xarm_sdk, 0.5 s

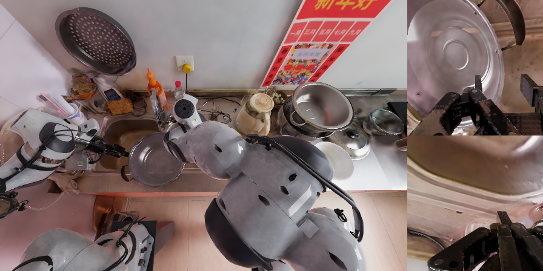R 580 94 78, 43 12 -90, -36 93 -5, 0. L 354 361 132, -3 -43 -90, 8 90 -43, 51. Camera 131 4 825, 42 -2 -91, -2 -100 2
right.set_servo_cartesian([580.1, 94.5, 77.9, -177.0, 26.2, -157.7])
right.set_gripper_position(0)
left.set_servo_cartesian([354.1, 360.9, 132.3, -154.3, 0.2, 175.0])
left.set_gripper_position(491)

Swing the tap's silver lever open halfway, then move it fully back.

right.set_servo_cartesian([605.2, 104.4, 82.0, -174.5, 28.7, -155.5])
right.set_gripper_position(4)
left.set_servo_cartesian([354.1, 360.9, 132.3, -154.3, 0.1, 175.0])
left.set_gripper_position(488)
